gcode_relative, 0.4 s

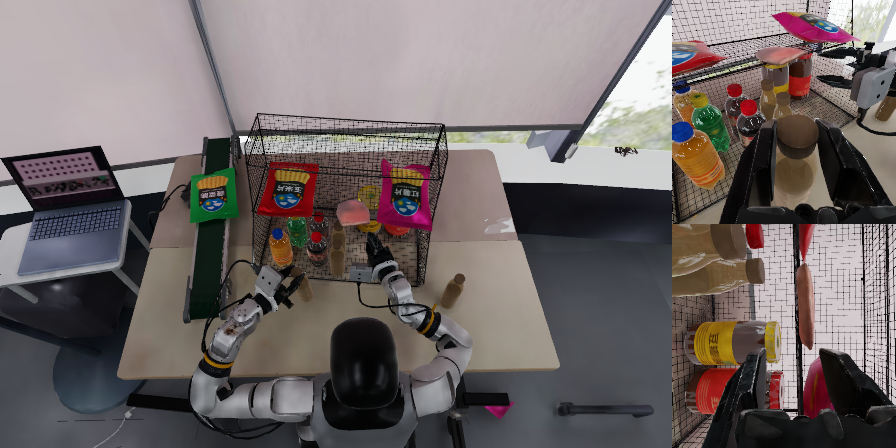R 398 -53 208, 95 30 -13, 15 -3 99, 37. L 287 134 256, 74 -65 -18, -66 -75 1, 26. Camera -156 47 1129, 55 -1 -83, -4 -100 -1

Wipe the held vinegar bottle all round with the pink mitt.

T1 G91 G1 X-33.1 Y-36.3 Z-24.4 A13.9 B5.1 C-5.4 S44.6
T2 G91 G1 X15.4 Y-33.0 Z-14.7 A0.8 B0.8 C4.4 S0.0
